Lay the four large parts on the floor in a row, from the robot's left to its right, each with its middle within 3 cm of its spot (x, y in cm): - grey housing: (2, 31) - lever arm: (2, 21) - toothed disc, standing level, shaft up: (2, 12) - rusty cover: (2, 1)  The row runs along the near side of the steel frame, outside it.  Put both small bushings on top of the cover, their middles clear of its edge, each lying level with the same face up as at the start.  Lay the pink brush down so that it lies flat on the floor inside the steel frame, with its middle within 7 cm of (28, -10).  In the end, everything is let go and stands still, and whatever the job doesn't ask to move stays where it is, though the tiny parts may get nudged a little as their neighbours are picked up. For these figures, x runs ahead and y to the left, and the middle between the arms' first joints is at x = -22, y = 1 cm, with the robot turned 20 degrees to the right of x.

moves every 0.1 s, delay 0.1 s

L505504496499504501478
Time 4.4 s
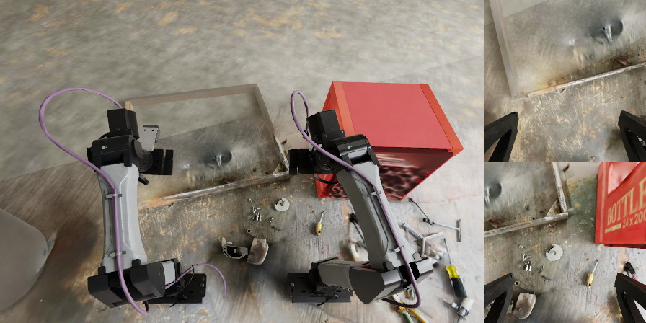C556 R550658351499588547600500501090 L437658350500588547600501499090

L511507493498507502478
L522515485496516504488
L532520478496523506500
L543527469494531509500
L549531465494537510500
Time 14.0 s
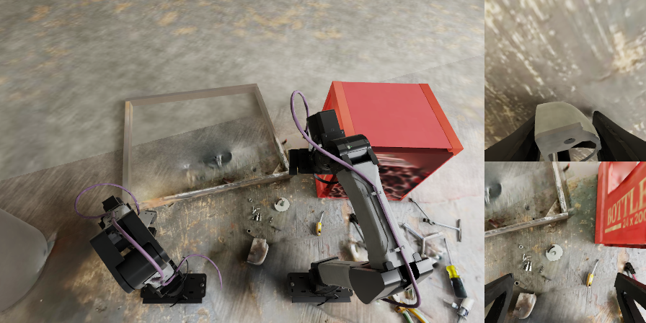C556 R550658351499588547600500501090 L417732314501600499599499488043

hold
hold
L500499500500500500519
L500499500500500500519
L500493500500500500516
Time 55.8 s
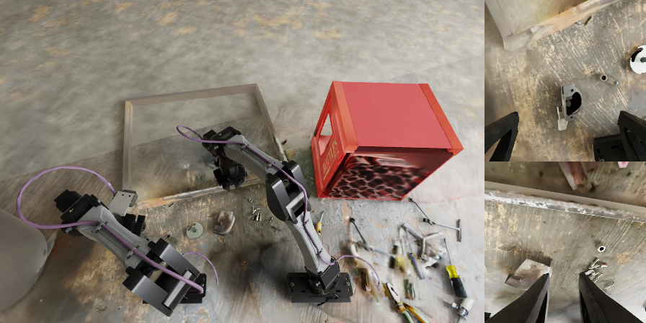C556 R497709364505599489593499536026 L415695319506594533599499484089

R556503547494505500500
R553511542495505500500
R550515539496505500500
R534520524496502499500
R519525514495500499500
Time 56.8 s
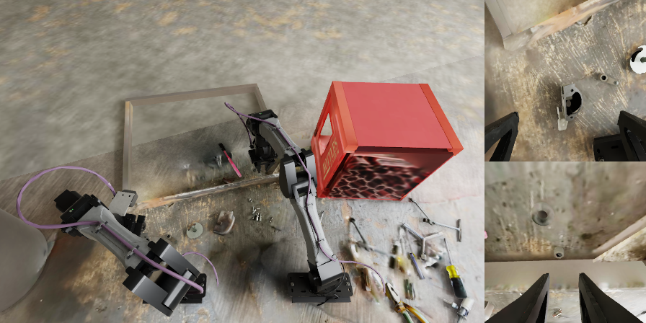C556 R522722386505598481598499522026 L415695319506594533599499484089

R497496496
R497496496
R497496496499498501500
R497496496
R497496496
R497496497
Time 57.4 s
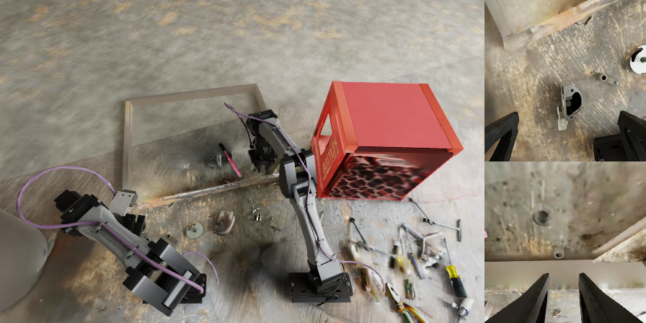C556 R522722385506598480597499523026 L415695319506594533599499484089

R497496498
R498496499
R498497500
R499497501
R499497502
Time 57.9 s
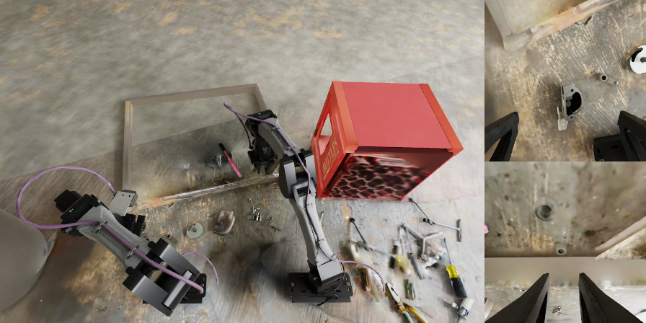C556 R522721384506598479597500524026 L415695319506594533599499484089

R499497502
R499497502
R499497502
R500497502
R500498501
R500498501
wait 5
R499504500499500500500
R498510500
R498519499497500500500
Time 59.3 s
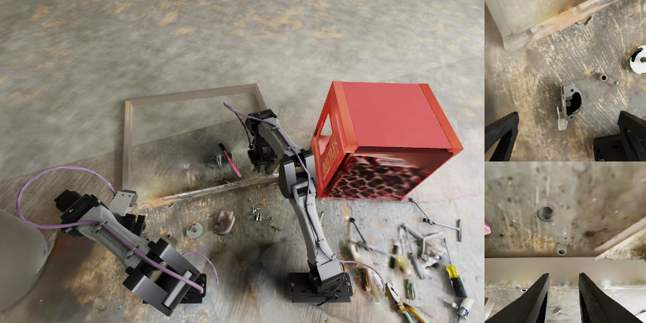C556 R522721385505598480597500524026 L415695319506594533599499484089

R498529497496500499500
R499534497496500499500
R500539496496500499500
R500537496496500499500
R500533497496500499500
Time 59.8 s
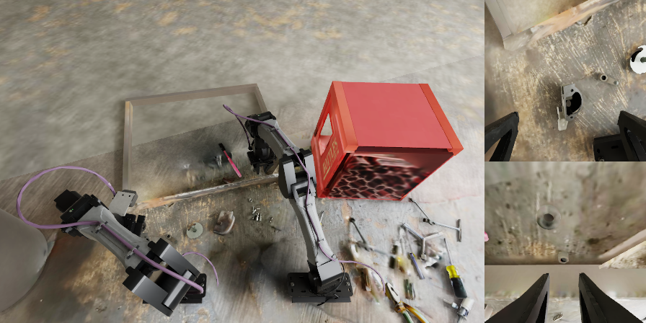C556 R521725385505598480597500524026 L415695319506594533599499484089

R500526498497500499500
R501524497496500499500
R501524495495500498500
R502523494495500498500
R502523494495500498500
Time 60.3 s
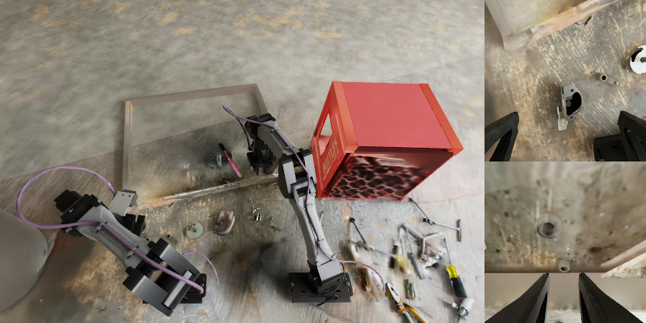C556 R521726386504598482597500524026 L415695319506594533599499484089

R502523494495500498500
R502522494495500498500
R501516494496500499500
R500507497
hold
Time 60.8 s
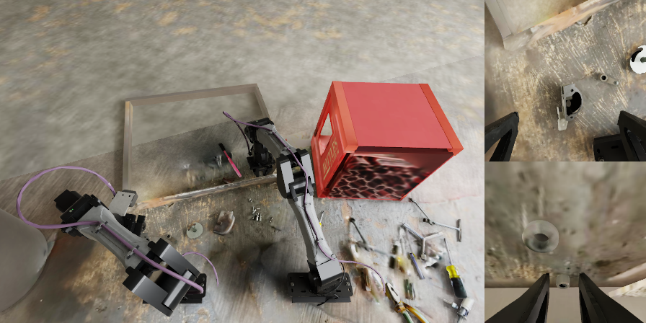C556 R521732384506597477597500524026 L415695319506594533599499484089

hold
hold
R499499500500500500474
R499499500500500500474
R500499500500500500490
R500499500500500500490
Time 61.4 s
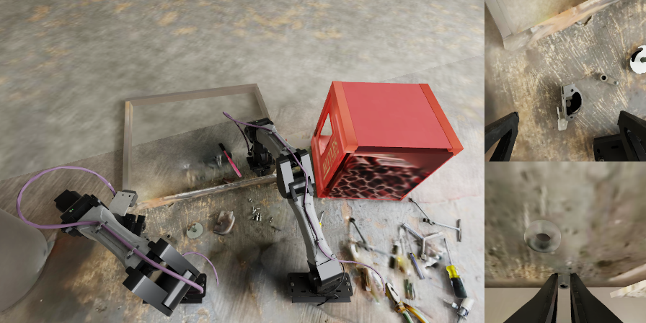C556 R521732384506597477597500524011 L415695319506594533599499484089

R501499500500500500490
R501498500
R501497500
R501489500
R501480500
R500463501503500501490
R501451501505500501490
R496443490506503501490
R490432484509506502490
R475441464504512501490
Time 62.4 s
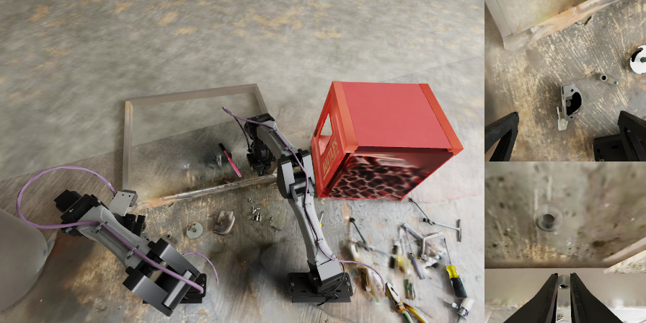C556 R520722383505598479597500523011 L415695319506594533599499484089

R464459447498517500490
R457483434495521500490
R455498429496524500490
R454499434501526502490
R450494444507527504490
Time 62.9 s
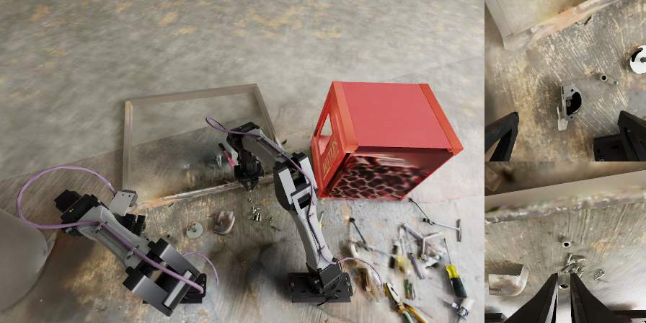C556 R506717355507595470600495506011 L415695319506594533599499484089

R450495453509527505490
R452499457508526505490
R462507469507524505490
R471511479506521505490
R481509494506516505490
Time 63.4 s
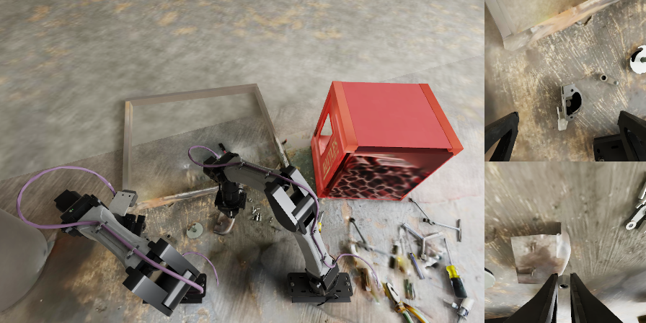C556 R491723333501596473598494483011 L415695319506594533599499484089

R486506504506512506490
R490501509506508506490
R493499509505505505490
R494500509504503504490
R494501508504503504490
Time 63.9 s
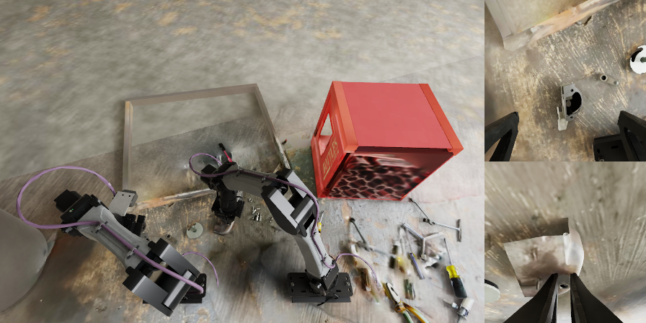C556 R489726333498597475597495475011 L415695319506594533599499484089

R494501508504502504490
R495500508504502504490
R495500508504502504490
R495500508504502504490
R495500508504502504490
R495500508504502504490
R495500508504502504490
R495500508504502504490
R497498505503502504514
R499496502503502504511
R498485502503502504509
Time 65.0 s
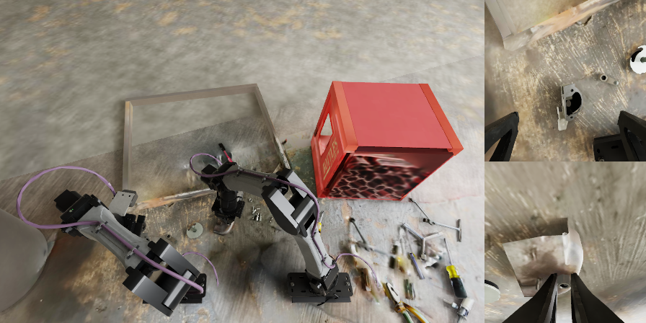C556 R490726332498597475596495474021 L415695319506594533599499484089

R495475504504502504500
R504466515507491504500
R514456526510481505500
R531461543513469505506
R547471557516461504506
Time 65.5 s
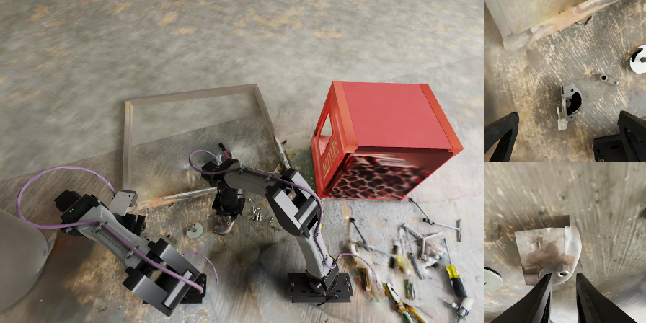C556 R491719337496598479599501486023 L415695319506594533599499484089

R554488561517457502500
R551498558518455501500
R536509542516459501500
R522515531515465502500
R508512523512477503500
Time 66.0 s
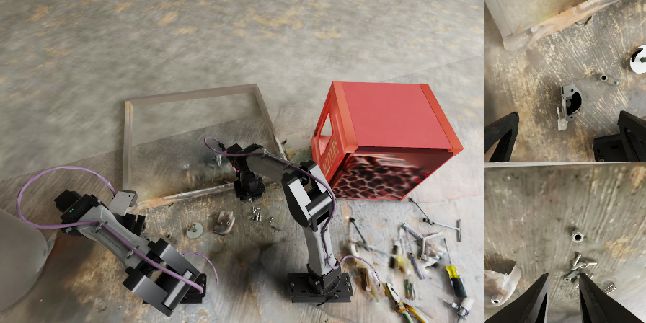C556 R510724353502599490596501530026 L415695319506594533599499484089

R500507518510486503500
R497499517509492503500
R500497513507496502500
R502496509505498501500
R502495508505499501500
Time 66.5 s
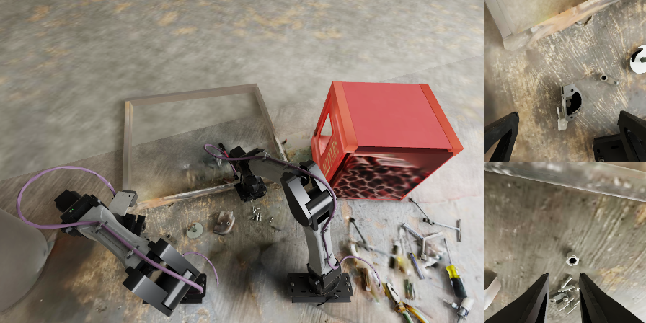C556 R509727356500600495591502541026 L415695319506594533599499484089

R502495507504500500500
R503495507504500500500
R502494506504500500500
R502494505503500501500
R501494504
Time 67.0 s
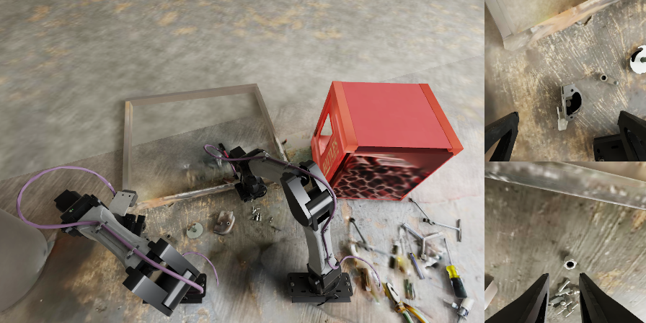C556 R510727357501600497591500542026 L415695319506594533599499484089

R500494503
R500496502
hold
hold
hold
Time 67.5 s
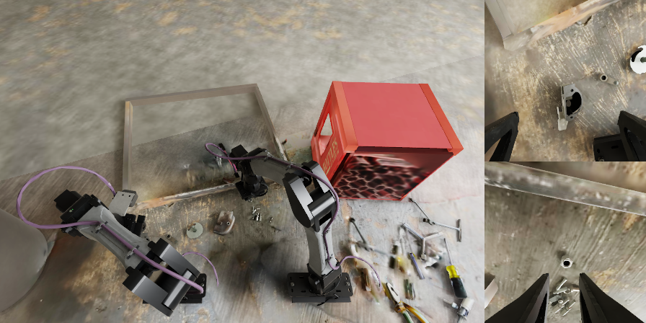C556 R510726358500600499591500542026 L415695319506594533599499484089

hold
R500504500
R501507501
R502511501
R502515501
R501516500
R500517500
R500517499
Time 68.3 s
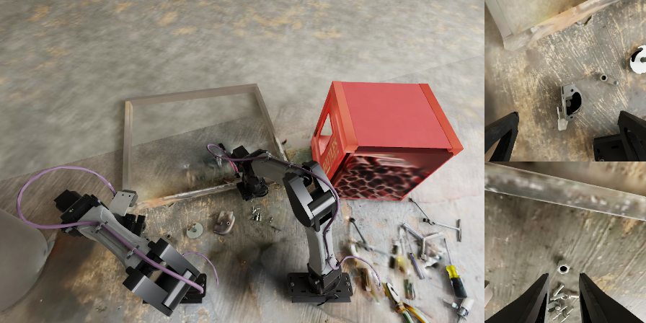C556 R510727358499600501591501542026 L415695319506594533599499484089

R500518498
R501517497497500498500
R501516497497500498500
R501515497497500498500
R501514496497500498500
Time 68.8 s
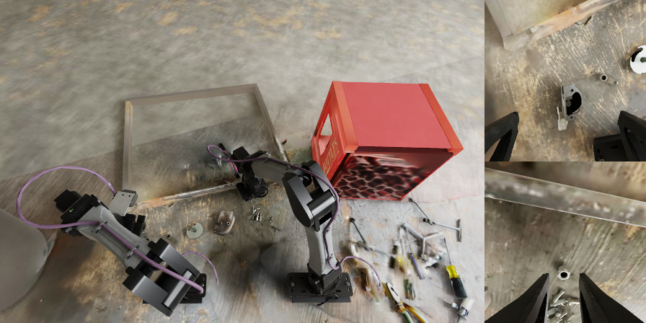C556 R510729359498600502591501542026 L415695319506594533599499484089

R502514496497500498500
R502514495496500498500
R502512496497500498500
R501507497
R500502499
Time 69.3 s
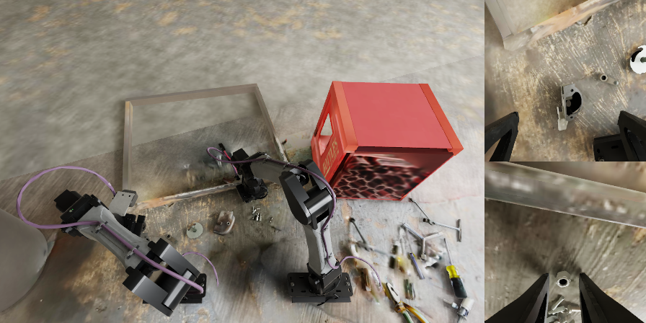C556 R511732358500600499591500542026 L415695319506594533599499484089

hold
hold
R499499500500500500474
R499500500500500500474
R500500500500500500490
